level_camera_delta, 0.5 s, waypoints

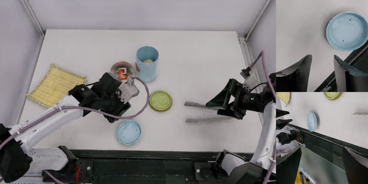R 269 705 346, -62 63 47, 70 71 -3, 71. L -89 806 372, 40 87 30, 57 2 -82, 38. Camera 945, 0 87 50, 100 0 0

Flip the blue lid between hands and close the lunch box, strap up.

R500500500500499499500 L492509482498503501499
